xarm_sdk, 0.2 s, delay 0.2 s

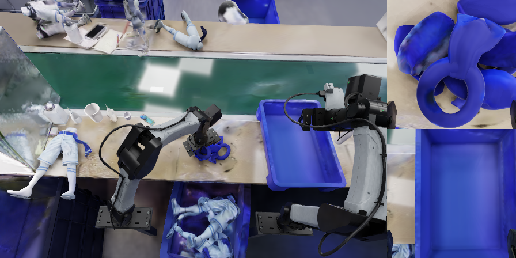R 279 -350 324, 48 1 -88, 3 -100 1, 98. L 287 10 65, -2 -14 -99, 50 -86 11, 98. Camera -107 48 922, 50 1 -87, 3 -100 1
right.set_servo_cartesian([279.4, -349.9, 324.0, 179.6, -28.5, 1.7])
right.set_gripper_position(850)
left.set_servo_cartesian([287.4, 10.2, 65.5, 173.6, 5.1, 29.6])
left.set_gripper_position(850)

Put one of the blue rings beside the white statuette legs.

right.set_servo_cartesian([279.5, -349.9, 324.0, 179.6, -28.5, 1.7])
left.set_servo_cartesian([287.1, 9.1, 51.1, 173.9, 4.8, 29.7])
